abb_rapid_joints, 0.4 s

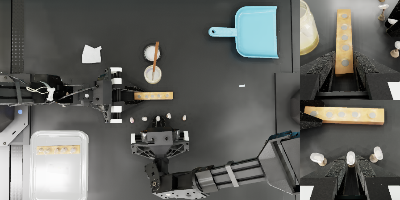R joints 23 39 -3 -45 80 128, -32 -17 14, 74 3 -67, 4 -100 1, 10. L joints 10 23 54 11 -54 -3, 37 35 13, -1 -92 -38, -100 1 1, 20. Camera 1 -4 778, 3 1 -100, -1 -100 -1
T_ROB_R: MoveAbsJ [22.8,39.1,-3.1,-44.5,80.3,128.0], vmax, fine, tool0;
T_ROB_R: g_MoveTo 9.6;
T_ROB_L: MoveAbsJ [9.6,22.8,54.1,11.2,-54.3,-3.1], vmax, fine, tool0;
T_ROB_L: g_MoveTo 20.2;

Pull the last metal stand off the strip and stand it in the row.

T_ROB_R: MoveAbsJ [22.9,39.0,-3.1,-44.7,79.5,128.1], vmax, fine, tool0;
T_ROB_R: g_MoveTo 21.5;
T_ROB_L: g_MoveTo 37.9;
